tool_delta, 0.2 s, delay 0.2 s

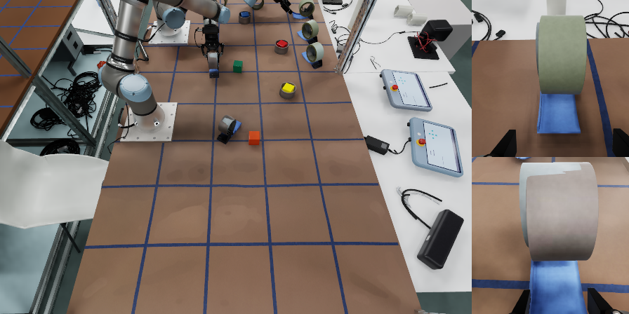R -137 943 1186, 5 67 -74, -100 0 -7, 54. L 367 935 1698, 75 66 1, 1 0 -100, 88. Camera 989, -1 86 50, 100 1 0

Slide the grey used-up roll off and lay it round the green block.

R519491516482495518460
